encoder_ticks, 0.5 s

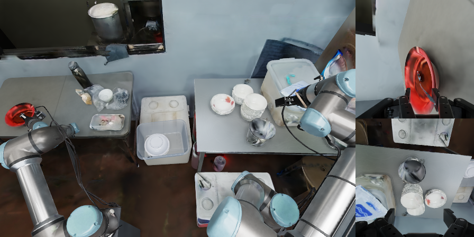R joints 46 -127 110 -94 -70 -42, 372 -452 423, 48 1 -88, -3 100 0, 87. L joints 119 -16 66 -206 -66 -105, 693 1056 -24, 54 76 -38, -15 -35 -92, 42. Camera -119 20 1069, 57 -1 -82, -5 -100 -2
2567,605,3300,980,1249,1570,87,3402,1866,2804,-299,1294,858,42

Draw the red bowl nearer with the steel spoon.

2567,605,3300,980,1249,1570,87,3436,1776,2925,-218,1163,882,44
